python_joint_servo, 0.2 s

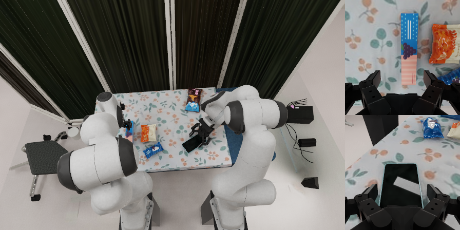R joints -9 24 11 -137 45 122 158, 359 -98 29, -41 64 -65, 85 53 -1, 85. L joints 23 -13 -11 -155 -3 142 -32, 391 340 154, 0 0 -100, 4 -100 0, 74. Camera -175 24 1226, 52 1 -85, -2 -100 -2
right.servo_j([-0.155, 0.425, 0.195, -2.391, 0.783, 2.126, 2.752])
right.gripper.move(0.085)
left.servo_j([0.402, -0.222, -0.184, -2.699, -0.059, 2.481, -0.558])
left.gripper.move(0.074)

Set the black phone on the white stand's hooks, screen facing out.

right.servo_j([-0.147, 0.461, 0.190, -2.382, 0.794, 2.138, 2.722])
